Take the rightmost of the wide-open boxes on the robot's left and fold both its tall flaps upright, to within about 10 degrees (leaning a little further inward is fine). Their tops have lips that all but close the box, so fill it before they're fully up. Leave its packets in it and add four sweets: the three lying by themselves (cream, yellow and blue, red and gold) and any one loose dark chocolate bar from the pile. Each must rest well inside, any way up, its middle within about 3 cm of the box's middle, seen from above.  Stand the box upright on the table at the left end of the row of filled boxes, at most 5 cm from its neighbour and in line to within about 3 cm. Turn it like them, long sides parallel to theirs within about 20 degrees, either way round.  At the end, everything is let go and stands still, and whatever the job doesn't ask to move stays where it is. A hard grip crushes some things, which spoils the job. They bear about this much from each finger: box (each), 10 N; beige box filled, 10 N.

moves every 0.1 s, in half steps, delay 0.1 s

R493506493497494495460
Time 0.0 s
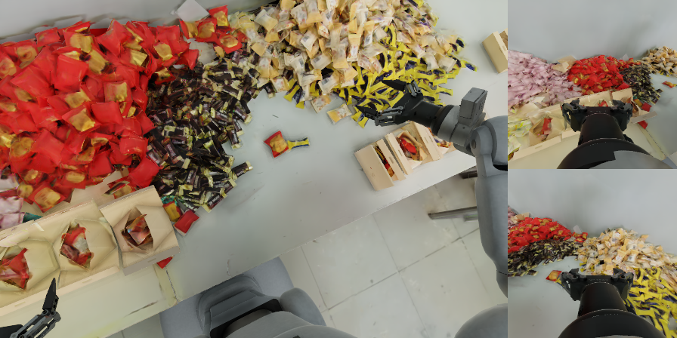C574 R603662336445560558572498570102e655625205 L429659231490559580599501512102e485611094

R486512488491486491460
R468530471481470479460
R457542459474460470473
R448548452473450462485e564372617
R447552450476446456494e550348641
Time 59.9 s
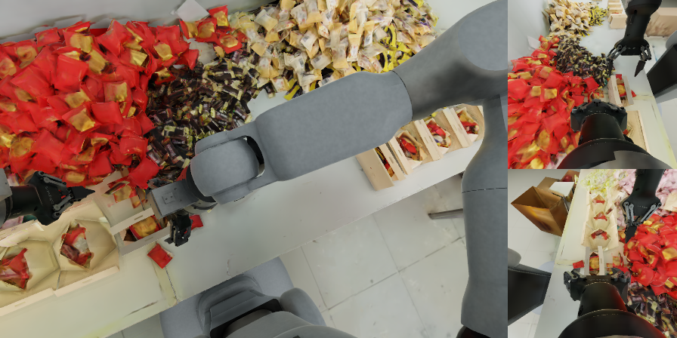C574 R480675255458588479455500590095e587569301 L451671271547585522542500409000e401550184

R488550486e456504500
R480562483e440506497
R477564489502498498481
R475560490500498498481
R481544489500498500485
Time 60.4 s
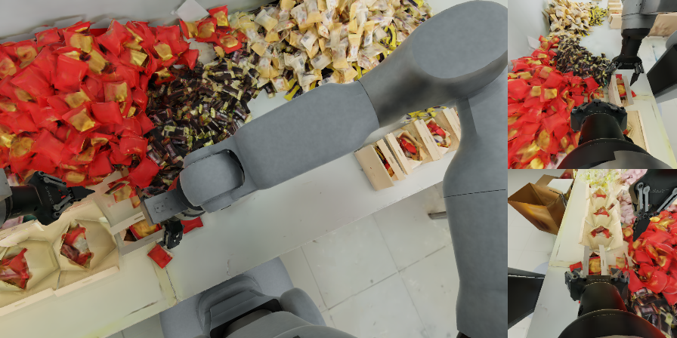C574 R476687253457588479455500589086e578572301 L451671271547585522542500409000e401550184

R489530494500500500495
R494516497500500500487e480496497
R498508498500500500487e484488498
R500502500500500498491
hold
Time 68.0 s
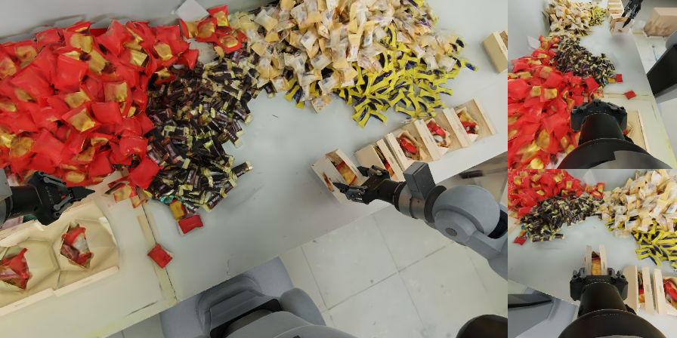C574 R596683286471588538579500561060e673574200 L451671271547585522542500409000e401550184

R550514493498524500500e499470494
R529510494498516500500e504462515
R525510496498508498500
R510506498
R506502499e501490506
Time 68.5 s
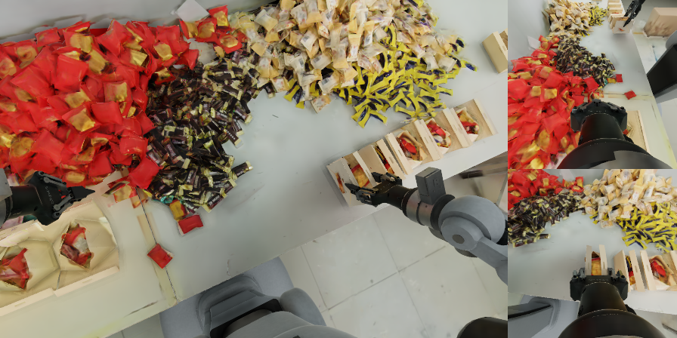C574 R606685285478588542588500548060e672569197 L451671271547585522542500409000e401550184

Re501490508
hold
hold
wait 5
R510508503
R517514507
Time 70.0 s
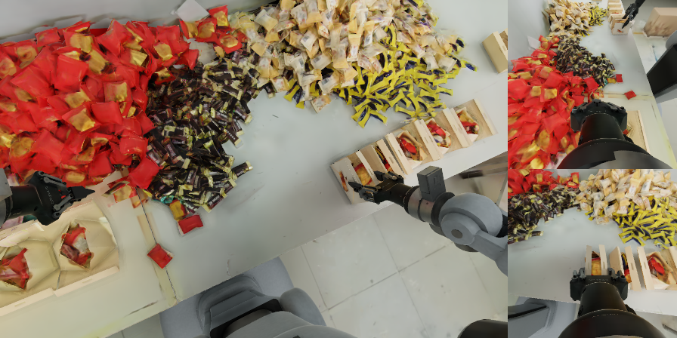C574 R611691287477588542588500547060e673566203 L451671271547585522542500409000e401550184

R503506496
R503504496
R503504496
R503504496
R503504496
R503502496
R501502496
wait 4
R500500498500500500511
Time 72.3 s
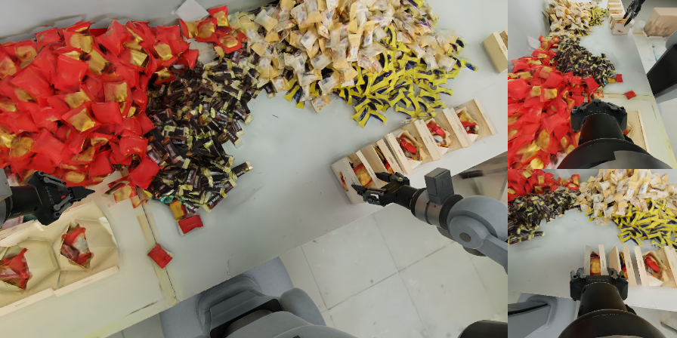C574 R612685285478588542588500547070e672563197 L451671271547585522542500409000e401550184

R506430485e481430467
R504454486
R503470490
R501486494
R498494498e499484508
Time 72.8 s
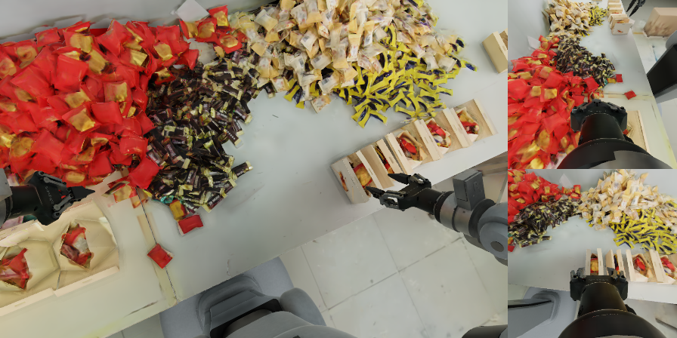C574 R614672282478588542588500547070e668553188 L451671271547585522542500409000e401550184

Re500486512
hold
hold
hold
hold
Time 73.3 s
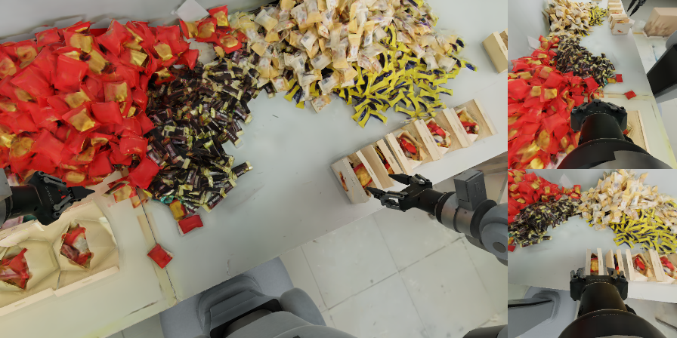C574 R614672282478588542588500547070e668551189 L451671271547585522542500409000e401550184

hold
hold
hold
hold
hold
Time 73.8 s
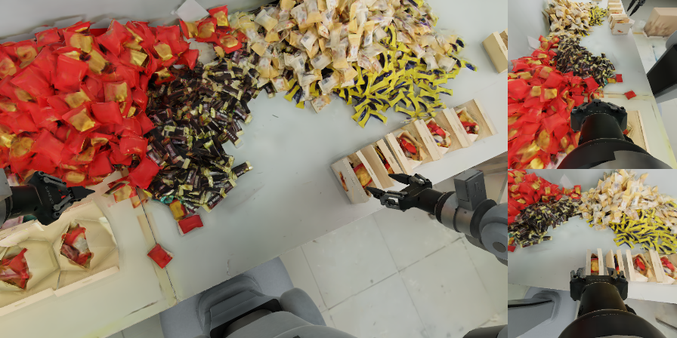C574 R614672282478588542588500547070e668551189 L451671271547585522542500409000e401550184

hold
hold
hold
hold
hold
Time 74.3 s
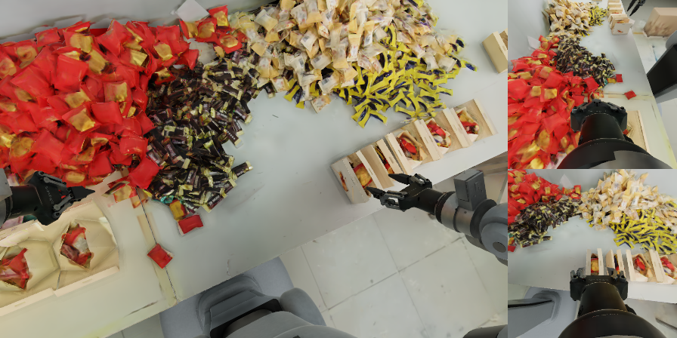C574 R614672282478588542588500547070e668551189 L451671271547585522542500409000e401550184

done
